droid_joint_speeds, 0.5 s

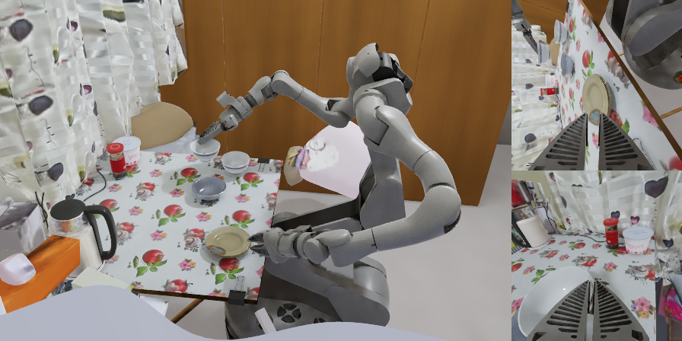R joints -69 -25 13 -120 23 -66 31, 609 -220 147, 73 46 -51, 42 -89 -20, 7. L joints 143 46 -47 -118 46 -42 -4, 326 305 100, 65 -54 -54, -41 35 -84, 20. Camera 147 1563 1251, 11 -82 -56, -99 -13 0

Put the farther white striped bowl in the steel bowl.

[-0.04, 0.27, -0.21, -0.32, -0.06, -0.22, -0.32, 1.00, 0.00, 0.00, 0.00, 0.00, 0.00, 0.00, 0.00, 0.82]
